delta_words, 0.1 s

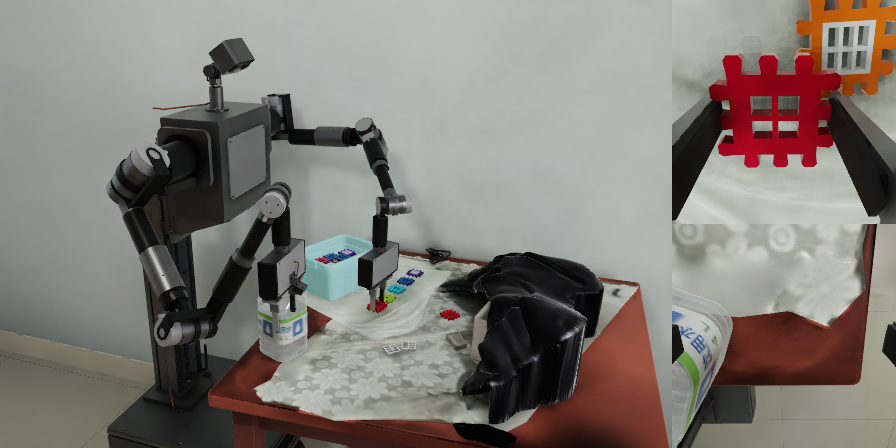R -117 702 1312, 1 100 1, -36 1 -93, 82. L 118 838 1645, -1 100 2, 55 -1 84, 43. Camera 881, 0 34 94, 100 0 0

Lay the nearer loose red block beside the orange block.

R right 0 L left 31 down 2 near 17 tipnear 1 ccw 3 close 6
